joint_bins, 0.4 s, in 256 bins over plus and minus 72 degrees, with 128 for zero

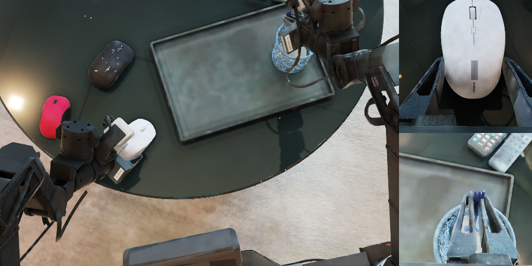R joints 3 128 -65 -32 9 -10, 518 -273 121, 72 23 -66, 29 -96 -1, 6. L joints -23 132 -33 -53 -14 27, 344 107 17, 36 -52 -77, -82 -57 0, 60. Camera 100 -3 1081, 22 -4 -97, -20 -98 0

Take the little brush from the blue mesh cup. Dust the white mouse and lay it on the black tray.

128 119 124 141 128 128 0 128 121 129 133 128 126 47
